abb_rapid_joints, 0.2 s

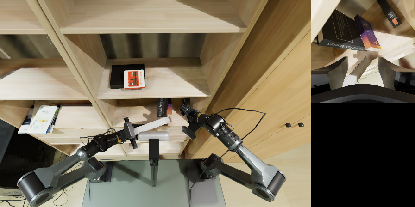R joints 39 53 -55 -13 56 -102, 221 -172 267, 64 27 -72, -36 -72 -59, 56. L joints -40 53 -21 70 -21 -37, 170 52 198, 45 -83 -32, 86 31 40, 30. Camera -155 0 917, 56 -2 -83, -3 -100 1
T_ROB_R: MoveAbsJ [39.0,52.6,-55.4,-13.2,55.8,-102.4], vmax, fine, tool0;
T_ROB_R: g_MoveTo 55.7;
T_ROB_L: MoveAbsJ [-40.3,53.4,-20.7,70.5,-21.5,-37.2], vmax, fine, tool0;
T_ROB_L: g_MoveTo 30.2;

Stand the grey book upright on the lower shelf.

T_ROB_R: MoveAbsJ [39.4,53.5,-55.0,-14.4,57.1,-103.2], vmax, fine, tool0;
T_ROB_R: g_MoveTo 56.2;
T_ROB_L: MoveAbsJ [-48.9,49.1,-18.9,67.3,-3.3,-48.6], vmax, fine, tool0;
T_ROB_L: g_MoveTo 16.3;
